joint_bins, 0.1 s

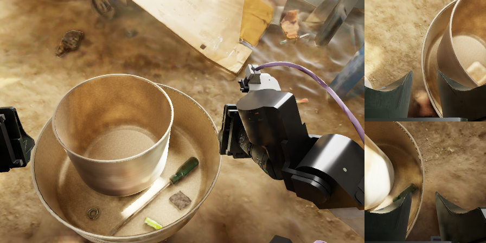R joints 36 61 77 -57 27 28, 253 -151 390, 81 4 -59, -2 -100 -9, 40. L joints 7 58 81 -57 7 4, 263 274 417, 82 -3 -57, -3 -100 1, 40. Camera 1 23 829, 55 -14 -82, -14 -99 7

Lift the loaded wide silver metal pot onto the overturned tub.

128 128 128 128 127 128 117 128 128 128 128 128 128 117
